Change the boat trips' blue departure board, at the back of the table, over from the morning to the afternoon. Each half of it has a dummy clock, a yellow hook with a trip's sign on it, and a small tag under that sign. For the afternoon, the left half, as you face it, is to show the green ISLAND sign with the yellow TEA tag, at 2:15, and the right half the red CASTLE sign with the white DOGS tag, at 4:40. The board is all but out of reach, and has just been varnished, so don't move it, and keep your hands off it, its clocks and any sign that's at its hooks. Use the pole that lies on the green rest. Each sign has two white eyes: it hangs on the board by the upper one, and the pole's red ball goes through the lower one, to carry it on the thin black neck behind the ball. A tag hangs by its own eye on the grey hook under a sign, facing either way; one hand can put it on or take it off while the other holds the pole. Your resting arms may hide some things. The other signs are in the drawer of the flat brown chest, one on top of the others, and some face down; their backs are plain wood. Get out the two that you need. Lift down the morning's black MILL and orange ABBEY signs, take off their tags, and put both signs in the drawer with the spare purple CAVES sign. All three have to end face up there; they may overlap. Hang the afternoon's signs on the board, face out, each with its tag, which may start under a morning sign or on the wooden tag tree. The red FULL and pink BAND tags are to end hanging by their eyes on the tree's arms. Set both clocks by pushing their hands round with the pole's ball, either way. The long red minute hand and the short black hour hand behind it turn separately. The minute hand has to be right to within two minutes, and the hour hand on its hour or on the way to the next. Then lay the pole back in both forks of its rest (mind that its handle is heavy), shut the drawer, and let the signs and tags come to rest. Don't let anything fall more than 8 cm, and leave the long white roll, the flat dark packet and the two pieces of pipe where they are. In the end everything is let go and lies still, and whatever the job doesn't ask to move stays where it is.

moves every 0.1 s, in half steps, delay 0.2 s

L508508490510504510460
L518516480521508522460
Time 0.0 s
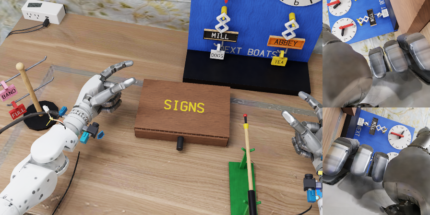C553 R572671380423487562444469424095e584656234 L479678409597483519490542590081e411656283

L524520477526512525470
L524518479526512525484
L521516483524512526495
L521514483524512526500
L519514484524512526500
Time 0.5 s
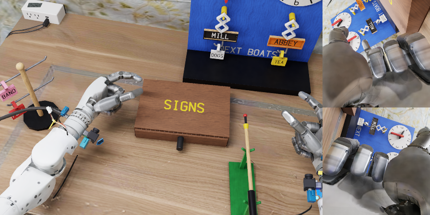C553 R572671380423487562444469424095e584656234 L485682403600503507493519598036e413655287

L517514484524514526500
L517514484526514525500
L516512487526514525500
L516510487523514524500
L516508488523514524500
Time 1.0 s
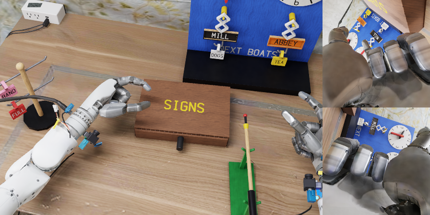C553 R572671380423487562444469424095e584656234 L489687398597525497504496600036e415651294

L514508489526516525500
L512508489526516525500
L512506491525516523500
L512506491525516523500
L513506493524516526500e495476524
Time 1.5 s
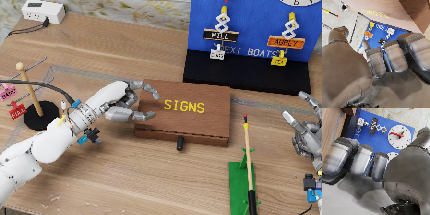C553 R572671380423487562444469424095e584656234 L493690394588547492521477595036e417646302

L512504491526516525500e487478517
L511504492525516523500
L512504489525516523500
L512504491525516523500
L512504489525518523500
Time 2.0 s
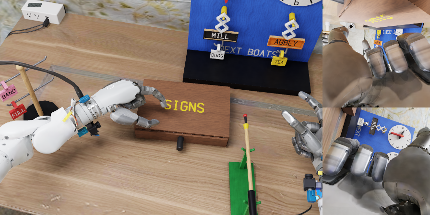C553 R572671380423487562444469424095e584656234 L496692391576565493539465585036e415641307

L512504489525518523500
L511502492527518521500
L510504490527518521500
L512504491525518523500
L512502489525518523500
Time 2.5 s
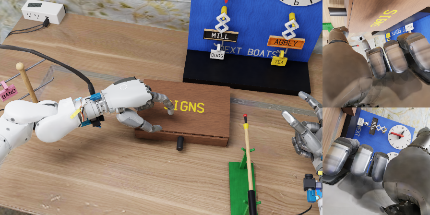C553 R572671380423487562444469424095e584656234 L499695388560580499559457568036e412637309

L512504489525518523500
L510506490525518523500
L512504489527518521500
L512504489527518521500
L512504487527518521500
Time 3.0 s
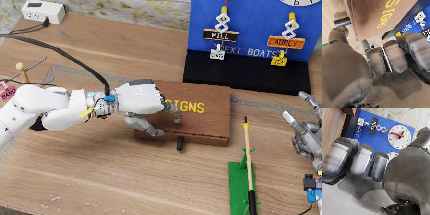C553 R572671380423487562444469424095e584656234 L502697385541591512579459545036e408634310

L512504489527518521500
L512504489525518521500
L512504489525518523500
L512504489527518523500
L512504487527518521500
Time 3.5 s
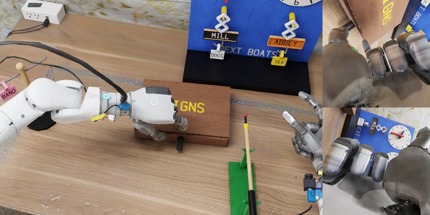C553 R572671380423487562444469424095e584656234 L505699382525593528592468523036e406632310

L512506487527518521500
L512506487527518521500
L512504487525518521500
L509500492515510511500
L507500492515510511500
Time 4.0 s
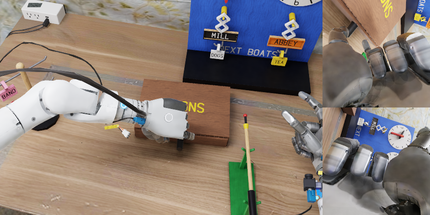C553 R572671380423487562444469424095e584656234 L507701379514588545598482504036e405630311

L505506493522514518500
L508504490515512513500
L510502490515512511500
L507506492522514516500
L510504490515512513500
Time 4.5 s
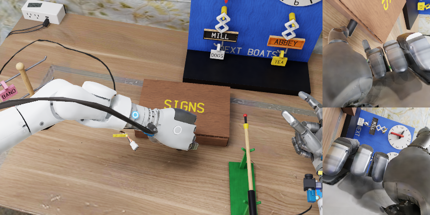C553 R572671380423487562444469424095e584656234 L508702378509582556600494493036e406629312

L505502493505504505500
hold
hold
hold
hold
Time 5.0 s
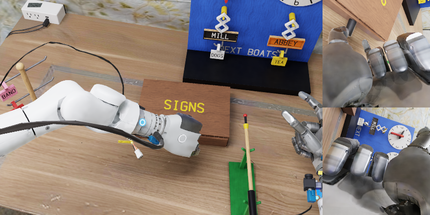C553 R572671380423487562444469424095e584656234 L510702377507579561599500488036e406629312

L501514504
L502526510
L502530508
L502518502
L502514502
L505516503
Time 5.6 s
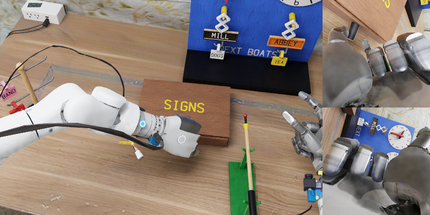C553 R572671380423487562444469424095e584656234 L509707379507579561599500489036e408630312

L503518504
L502516502
L503514504
L505516503
L504510501
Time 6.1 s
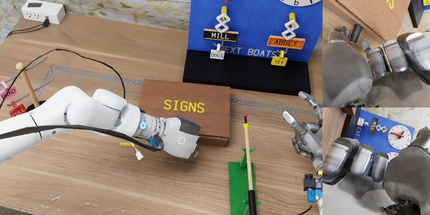C553 R572671380423487562444469424095e584656234 L509710380507579561599500489036e409631312

L502504500
hold
hold
hold
L502500500500500500474
L502500500500500500474
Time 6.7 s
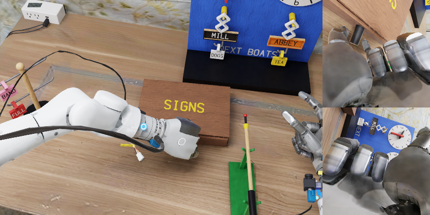C553 R572671380423487562444469424095e584656234 L510711380507579561599500489036e410631313

L502500500500500500492
hold
hold
hold
hold
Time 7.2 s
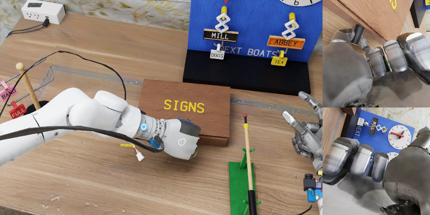C553 R572671380423487562444469424095e584656234 L510711380507579561599500489015e409632312

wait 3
L499500486
L498500470
L495500446
L493500428
L494500444
L494500442
L492500430
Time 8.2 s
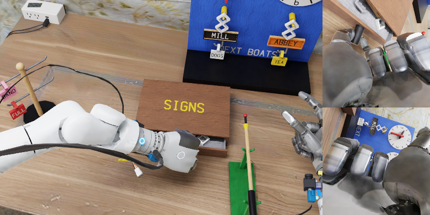C553 R572671380423487562444469424095e584656234 L508711370506579561599500489015e403633307

L494500444
L494500444
L492500434
L494500442
L496500450
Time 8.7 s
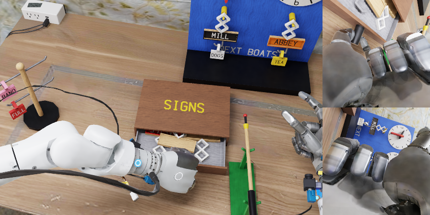C553 R572671380423487562444469424095e584656234 L507711354506579562599500489015e396634301

L495500454
L495500456
L497500464
L498500470
L498500480
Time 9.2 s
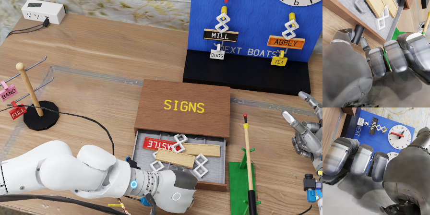C553 R572671380423487562444469424095e584656234 L506711346507579562599500489015e393634297

L498500482
L498500482
L498500480
L498500480
L497500478
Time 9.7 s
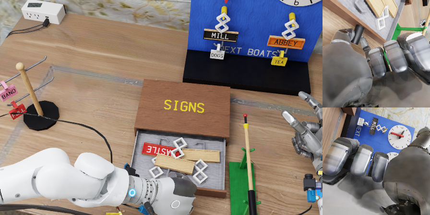C553 R572671380423487562444469424095e584656234 L505711342507579561599500489015e391634295

L499500484
L500500490
L501500494
L501500494
L499500494
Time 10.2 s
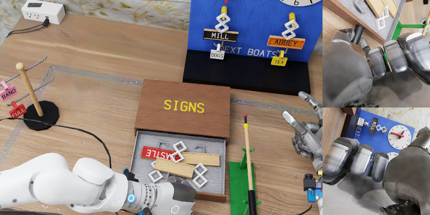C553 R572671380423487562444469424095e584656234 L505711340507579561599500489015e390633294

L499500494
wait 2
L500500498500500500522
L500500500500500500522
L498500502500500500510
hold
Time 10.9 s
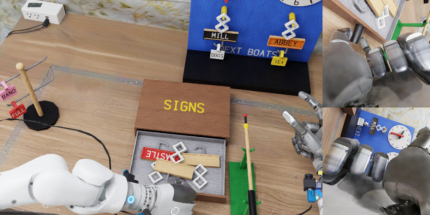C553 R572671380423487562444469424095e584656234 L505711339507579561599500488031e390633294

L497500505
L499500504
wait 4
L497470495500498500509
L492440489498496498509
L484436512494488493505
L471450539492478489500
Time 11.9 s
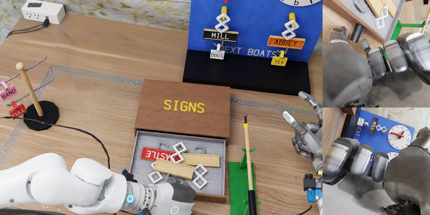C553 R572671380423487562444469424095e584656234 L505706338506580560600499490039e388631293

L464460552489472486500
L462466551487470486500
L460468551485470487500
L460468551485470487500
L460470553487470486500
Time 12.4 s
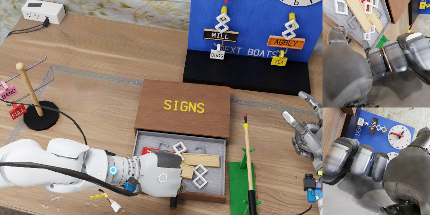C553 R572671380423487562444469424095e584656234 L497695349504586551598487514039e382624291

L460474553487470486500
L462478551485470487500
L462478551485470487500
L462482551485470487500
L460484551485470487500e495504485
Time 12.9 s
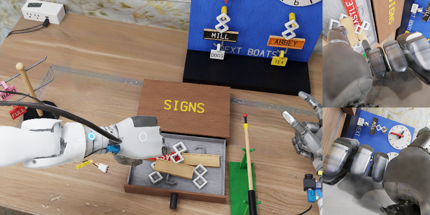C553 R572671380423487562444469424095e584656234 L489687362503592540588479542039e378619289

L460488551487470486500e497512484
L464490551487470484500
L465496548485470485500
L466496550485470487500
L479498529490484492500
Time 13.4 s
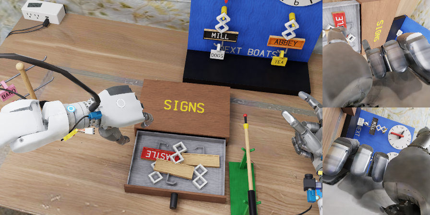C553 R572671380423487562444469424095e584656234 L479683375506596529571475566040e377619287

L483498524492486491500
L483498528492482489500e507522492
L480498531492482491500e509526492
L489502515492490493500
L490500512495492495500
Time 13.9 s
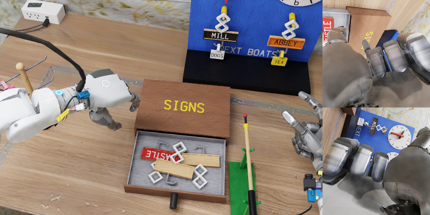C553 R572671380423487562444469424095e584656234 L473682384510597522556476579040e378621287

L490500512495490495500
L491500514495490495500
L492502512495492497500
L492502512495492497500
L493498514497492495500e505516497
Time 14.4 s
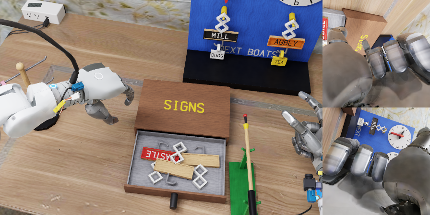C553 R572671380423487562444469424095e584656234 L471682387512598518550478584040e379624286

L493496514497492496500e505516497
L495500505497496496500
hold
hold
L502504498
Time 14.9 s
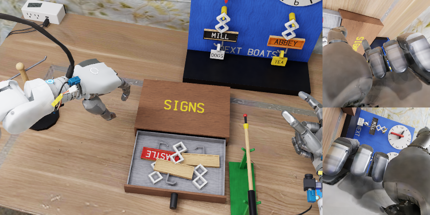C553 R572671380423487562444469424095e585656234 L470681389514598518546478586040e380625286

L502504498
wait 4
R490488492503494495460 L523512485496496503506
R481478486507486492460 L547522470495492505506
R477472480510482490482 L567524457493494504500
R482474481510484490500 L568524455492494502500
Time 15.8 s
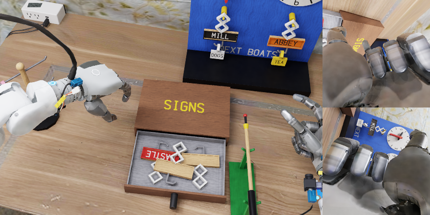C553 R570669378420487558447472420053e586655234 L473684387511598516543481588044e382628286

R482472483508484490500 L567522459494492501500
R480474484508484490500 L566520462494492501500
R478470484510484490500 L567522459492494502500
R478472482508484490500 L567520459493494504500
R480472482508484490500 L568520461495494503500
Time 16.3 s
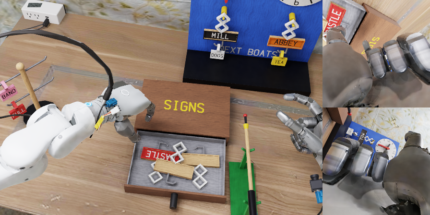C553 R564662373411490544458483411050e589653235 L487691377506599510537488592044e390639286

R478470482510484490500 L568518461494494501500
R478470484510484490500 L567520459492492502500
R481474486508484490500 L562518465494492501500
R490484492505490493500 L544510476
R492486493505494495500 L533510481496498501500
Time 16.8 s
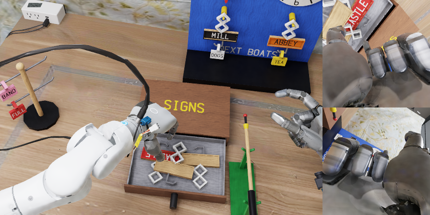C553 R558656368405495530470493405050e592651236 L502697368503600505530495595044e401648287

R490486492505492495500 L528510486496496503500
R490486492503492495500 L531508483496496503500
R493488495504494497500 L526506486
R493490495504494497500 L521504492498498500500
R495492497 L515504495
